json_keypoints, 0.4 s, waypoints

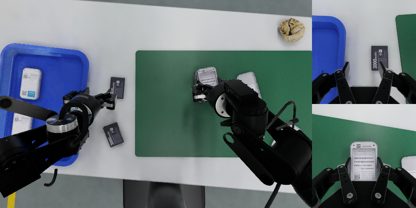R 388 -122 64, 41 9 -91, 20 -98 0, 59. L 346 218 55, 41 -2 -91, -4 -100 0, 67. Camera 307 31 695, 1 1 -100, 4 -100 -1
{"right": {"points": [337.7, -132.4, 172.5, 379.4, -82.8, 63.9, 395.6, -160.6, 63.7]}, "left": {"points": [297.2, 220.0, 164.3, 344.6, 174.7, 54.9, 347.9, 261.3, 54.8]}}

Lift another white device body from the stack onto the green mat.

{"right": {"points": [337.9, -132.1, 172.5, 380.3, -87.2, 63.8, 394.8, -156.0, 63.8]}, "left": {"points": [313.4, 185.4, 153.4, 360.8, 140.7, 43.9, 364.5, 226.5, 44.1]}}
